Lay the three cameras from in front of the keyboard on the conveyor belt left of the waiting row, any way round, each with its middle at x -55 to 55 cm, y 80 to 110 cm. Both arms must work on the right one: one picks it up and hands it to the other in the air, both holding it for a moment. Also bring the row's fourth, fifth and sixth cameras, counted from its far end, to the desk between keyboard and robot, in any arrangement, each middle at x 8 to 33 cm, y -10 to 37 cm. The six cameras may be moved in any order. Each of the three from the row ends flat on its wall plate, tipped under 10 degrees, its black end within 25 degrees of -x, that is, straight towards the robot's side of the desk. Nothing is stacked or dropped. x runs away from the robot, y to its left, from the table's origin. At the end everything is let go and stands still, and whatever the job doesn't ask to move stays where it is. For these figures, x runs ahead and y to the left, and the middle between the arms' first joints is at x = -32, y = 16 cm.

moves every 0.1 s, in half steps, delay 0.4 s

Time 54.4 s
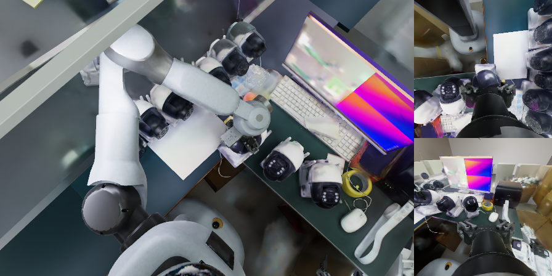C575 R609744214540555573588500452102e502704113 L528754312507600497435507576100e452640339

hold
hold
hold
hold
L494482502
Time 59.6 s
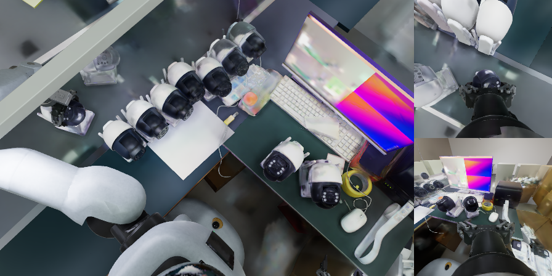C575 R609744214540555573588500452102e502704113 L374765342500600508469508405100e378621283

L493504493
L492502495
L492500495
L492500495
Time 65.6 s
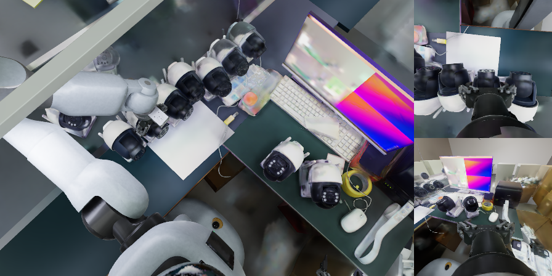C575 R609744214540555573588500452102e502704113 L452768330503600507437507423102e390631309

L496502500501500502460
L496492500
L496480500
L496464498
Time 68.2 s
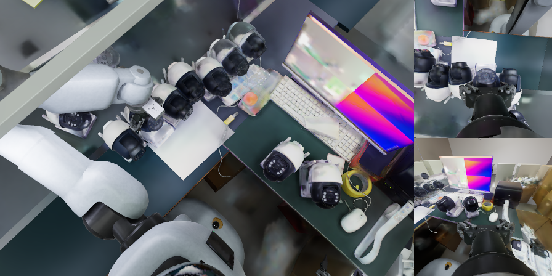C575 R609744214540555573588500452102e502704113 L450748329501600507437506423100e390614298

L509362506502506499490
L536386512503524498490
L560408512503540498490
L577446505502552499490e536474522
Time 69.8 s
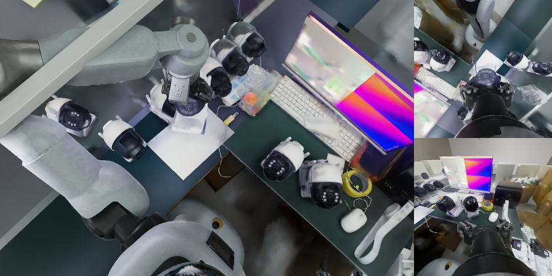C575 R609744214540555573588500452102e502704113 L488701328507600502402506518100e411594300

L617574497499536498490
L608586498497526499490
L602592499497520499490
L598596501499516498490
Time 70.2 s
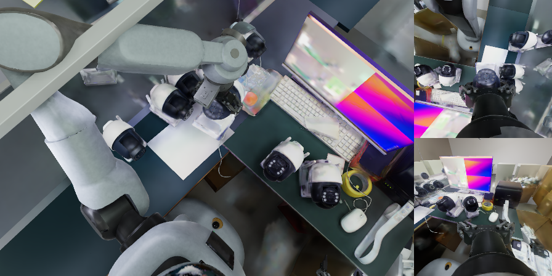C575 R609744214540555573588500452102e502704113 L509710328506600500417506555100e430597314

L599596503501514497490e611566533
L583592504500512500490e595570527
L569588503500510500490
L537578502
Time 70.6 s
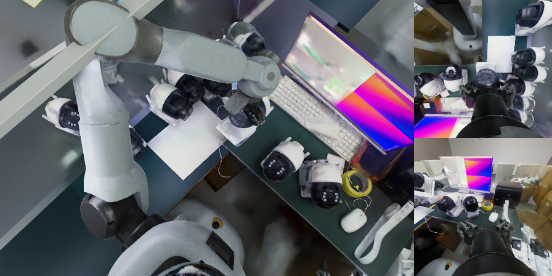C575 R609744214540555573588500452102e502704113 L530728327506600497429506571100e454605325

L510570501
L482552490
L468536480
L462532470
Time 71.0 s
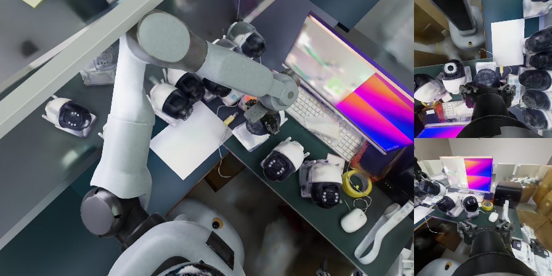C575 R609744214540555573588500452102e502704113 L545747327506600497436506577100e472617330

L452542462
L448550460
L500500500500500500490
L500500500500500500490
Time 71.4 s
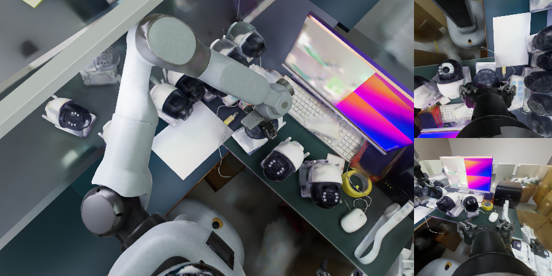C575 R609744214540555573588500452102e502704113 L544755326508600499436506577100e474622331

L519484519
L515486516
L508492512
L503496505
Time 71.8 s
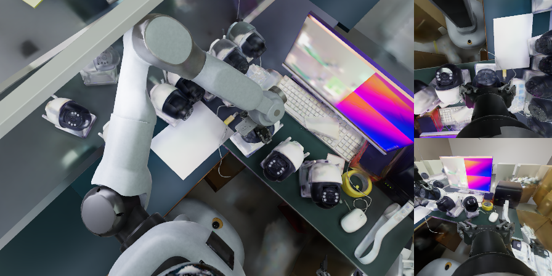C575 R609744214540555573588500452102e502704113 L541757323509600499436506577100e473622332

L503496505
L508486512
L512476516
L533482533500498500490
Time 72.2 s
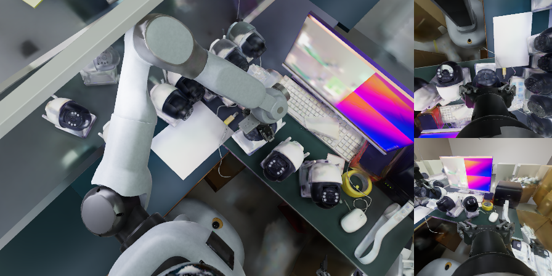C575 R609744214540555573588500452102e502704113 L543756325509600500436506577100e473622332

L547494544497498502490
L546500546
L539498542498498501490
L511504514
L491508494
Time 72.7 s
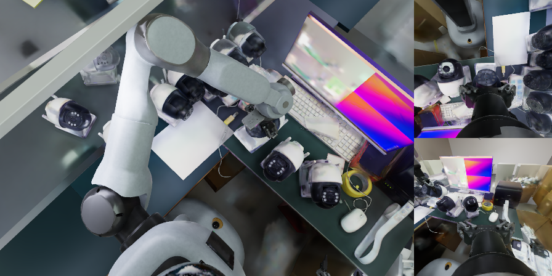C575 R609744214540555573588500452102e502704113 L546753328508600499436506577100e475621331

L472514478
L465516475
L465516475
L464516473
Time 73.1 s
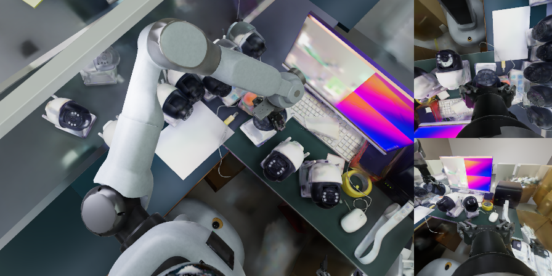C575 R609744214540555573588500452102e502704113 L551754333507600498436506576100e479624331

L464518473
L462524470
L462530470e494500502
L460534471
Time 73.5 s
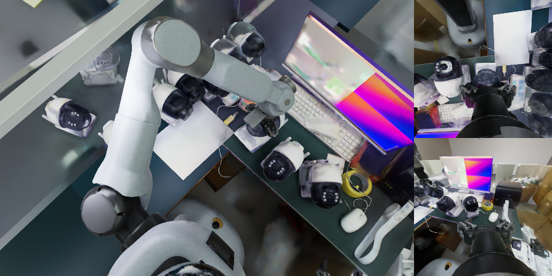C575 R609744214540555573588500452102e502704113 L546757328507600498436507576100e476624332

L461536475
L464534478
L468530480
L475526483
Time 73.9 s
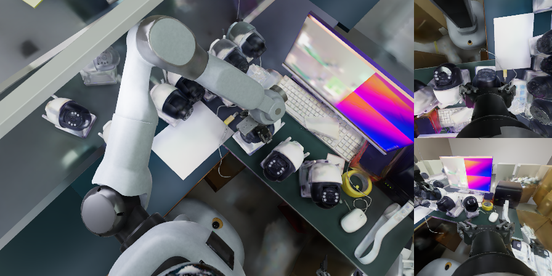C575 R609744214540555573588500452102e502704113 L540760323508600498436507576100e474624332

L480522487
L480522487
L484514494500500500514
L489508498
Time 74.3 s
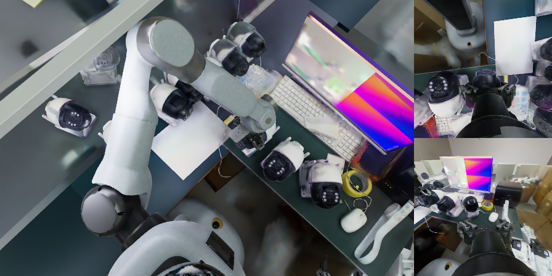C575 R609744214540555573588500452102e502704113 L535766319507600498436506576100e473626333

L493504500
L496504500
L497502499
hold
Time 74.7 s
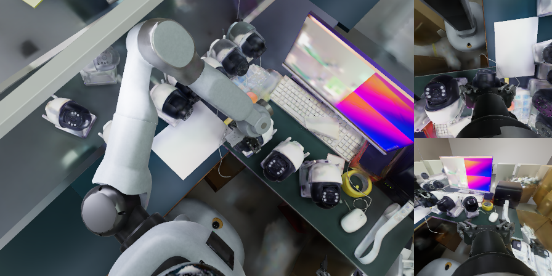C575 R609744214540555573588500452102e502704113 L533769317508600498436506577101e473627334

hold
hold
hold
hold
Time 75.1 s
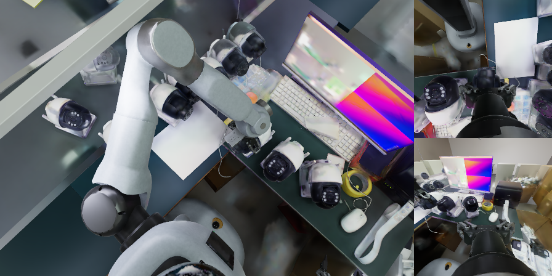C575 R609744214540555573588500452102e502704113 L532769317508600498436507577101e473627334

L494488499
L493474497
L492452495
L494436490
L496416491
L502402492
L522410486502500496500
L541428476503500493500e496470486
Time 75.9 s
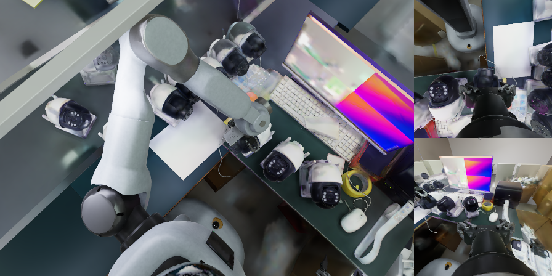C575 R609744214540555573588500452102e502704113 L531762317507600498435506576101e469623333

L571456455506500491500e539488487
L596476443509498487500
L605500430510500486500
L605512435513498487500
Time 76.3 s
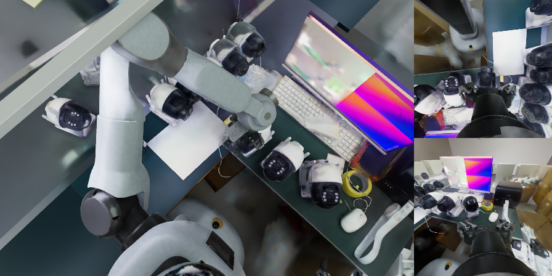C575 R609744214540555573588500452102e502704113 L532745315508600499435506576101e465614330

L594518440510500489500
L584516449508500490500e577536484
L559514467505498492500e549538495
L541510471
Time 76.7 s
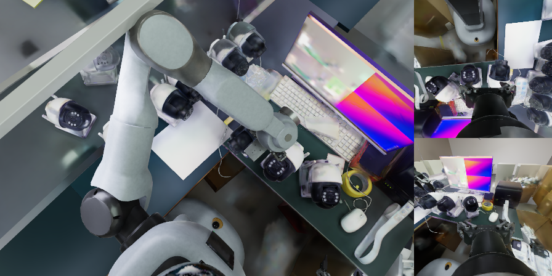C575 R609744214540555573588500452102e502704113 L551742304517598506434507575101e478613326

L521504489
L510500494
hold
hold
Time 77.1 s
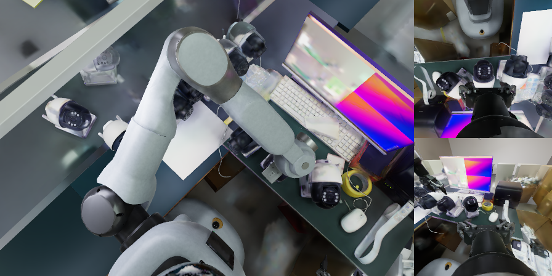C575 R609744214540555573588500452102e502704113 L565746295523597511434507575101e492618322

hold
hold
hold
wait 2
L496516493502496499500
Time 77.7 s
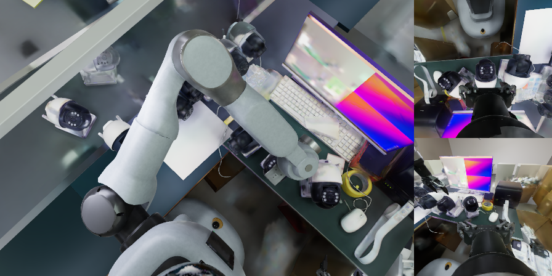C575 R609744214540555573588500452102e502704113 L567746294523597511434507574101e494619322

L491530487502492499500
L482554479501492502500
L480568480499492503500e520566516
L483566485e511572521
L490552492
L501536502
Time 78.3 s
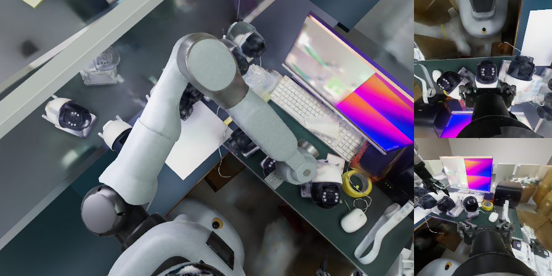C575 R609744214540555573588500452102e502704113 L567750292524596513431507572101e496622322

L503534505
L504532507e499544513
L509532506e495550515
L509530504
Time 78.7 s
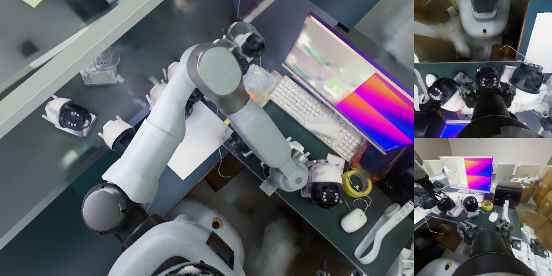C575 R609744214540555573588500452102e502704113 L564762289522597513429507570101e500633324

L510526505
L508514502501500497460
L503506501499500498460e496512505
L502500499500502500460e496508505
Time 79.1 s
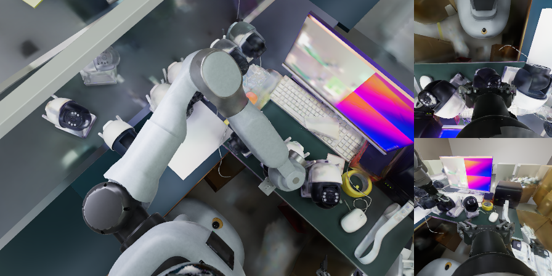C575 R609744214540555573588500452102e502704113 L564768291521597513429506570102e500640325

L500500500500502500460
L500500500500500500460
L500490500
L500480500
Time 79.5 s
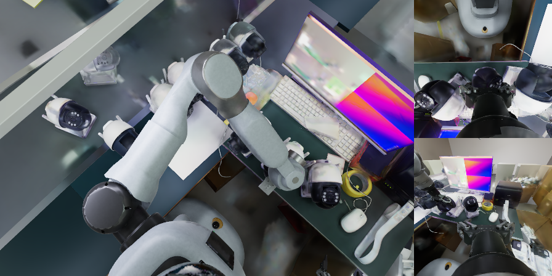C575 R609744214540555573588500452102e502704113 L565771291522597513429507570100e500643326

L503462501
L507450503
L507438503e473484513
L504432502e471484514
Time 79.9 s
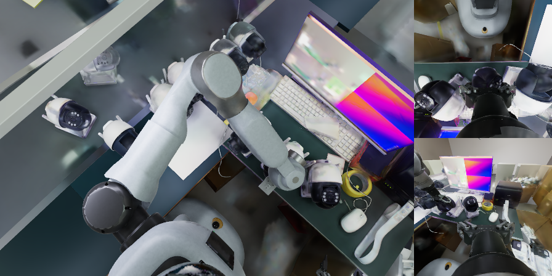C575 R609744214540555573588500452102e502704113 L565770291522597513429507570100e500643326

L507444500
L506458498
L503478501
L504488502
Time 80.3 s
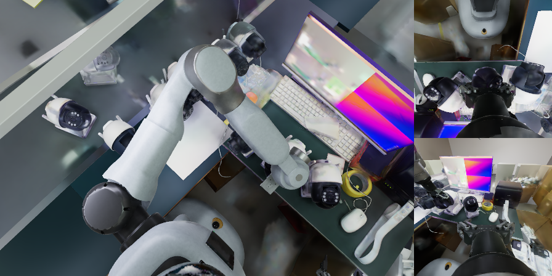C575 R609744214540555573588500452102e502704113 L565761291521597513428506570100e497639327

L502494503
L502494503
L504496502
L504498502
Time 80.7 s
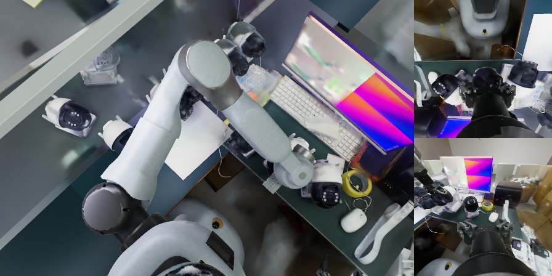C575 R609744214540555573588500452102e502704113 L565755291522597513429507570100e495637328

hold
hold
L501480502
L501464502
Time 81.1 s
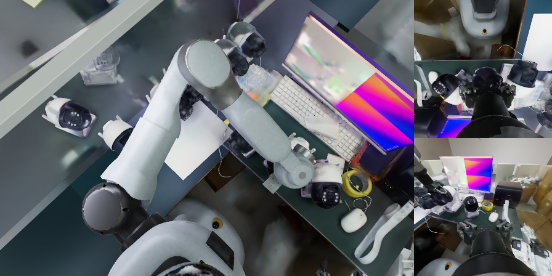C575 R609744214540555573588500452102e502704113 L565755291522597513429507570100e494636328

L501428502
L497402499
L493376514501498497490
L484370527501494497490
L463386557500486500490
L450402575500482500490
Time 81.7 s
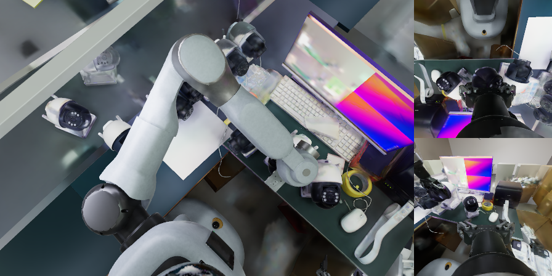C575 R609744214540555573588500452102e502704113 L565744292521597513429506570100e490631328

L432436598500476500490e394456506
L427460604499474498490e394462501
L417486615501470502490
L416498613501470502490
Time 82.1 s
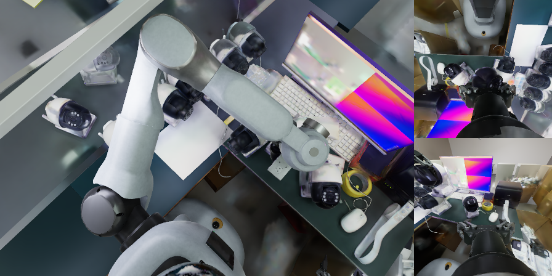C575 R609744214540555573588500452102e502704113 L560720300521597515424507565100e476620330

L417504612500470500490
L419504614500470500490e417504496
L420502616500470500490e427498490
L419500618500468500490
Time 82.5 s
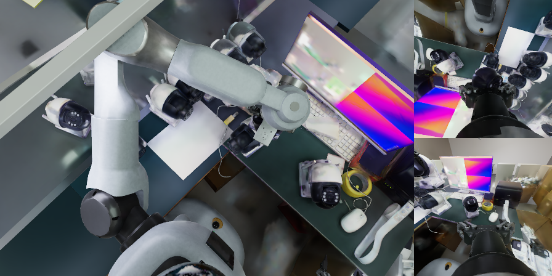C575 R609744214540555573588500452102e502704113 L545712321518597519413507549100e456615331

L417502619500468500490
L417502619498468501490
L420500620500468500490e461504492
L421500622500466500490e472498489
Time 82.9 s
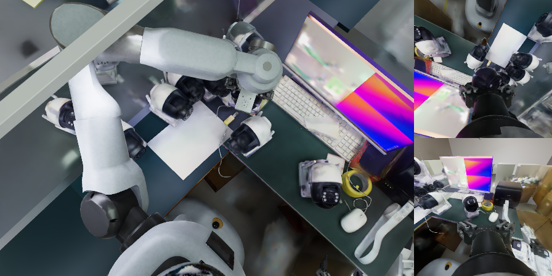C575 R609744214540555573588500452102e502704113 L529713343514597522405507530100e439617331

L418500621500466500490
L415500623500466500490
L415500623501468502490
L416502621501468502490e508498502
